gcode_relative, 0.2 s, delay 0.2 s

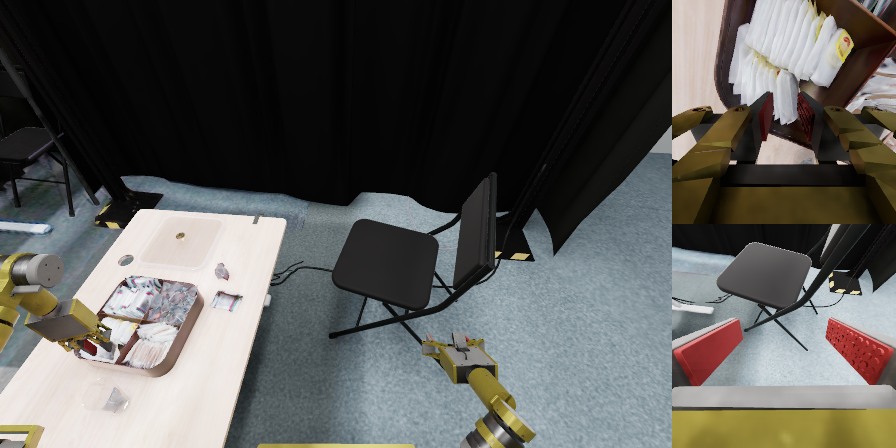R 430 -291 58, 71 -1 -70, 2 -100 4, 83. L 399 620 57, 0 0 -100, 28 -96 0, 27. Base. Camera 60 -2 890, 69 0 -73, 0 -100 0

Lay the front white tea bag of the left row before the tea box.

T2 G91 G1 X-0.4 Y1.4 Z0.1 A0.2 B0.1 C0.0 S19.9
